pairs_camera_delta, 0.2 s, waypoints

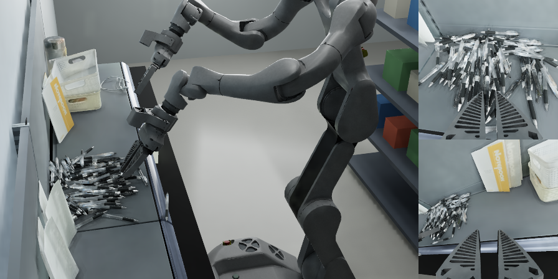R -254 -178 2142, -53 85 -4, -21 -8 98, 40. L -264 99 1874, -57 79 21, -34 -47 81, 22. Base. Camera 1069, 0 -86 -50

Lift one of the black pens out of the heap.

R: position x=+0 y=+0 z=+1 rotation rx=-0.2 ry=-0.2 rz=+0.3 grip=-1 | L: rotation rx=+0.1 ry=+0.1 rz=+0.2 grip=-4 | base forward=-1 left=+0 turn_left=+0.1
